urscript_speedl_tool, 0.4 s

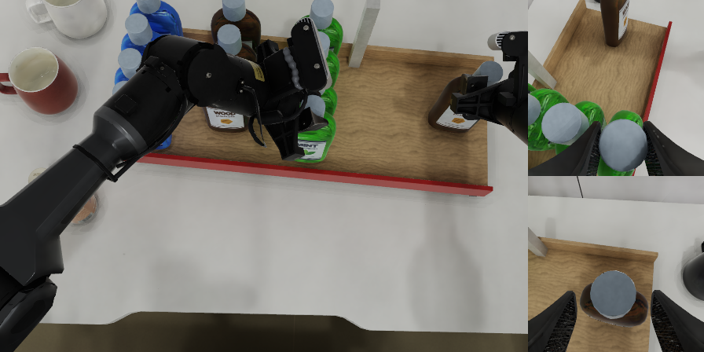R 294 655 315, -4 74 67, 100 0 5, 56. L 63 643 271, 62 77 13, 21 0 -98, 31. Camera 864, 0 96 28, 100 0 0

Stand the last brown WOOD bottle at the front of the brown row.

speedl(in_tool([0.000, -0.001, 0.012, 0.00, -0.01, 0.00]), a=5) # right
rq_move(147) # right
speedl(in_tool([-0.014, -0.001, 0.015, 0.00, 0.00, 0.00]), a=5) # left
rq_move(212) # left
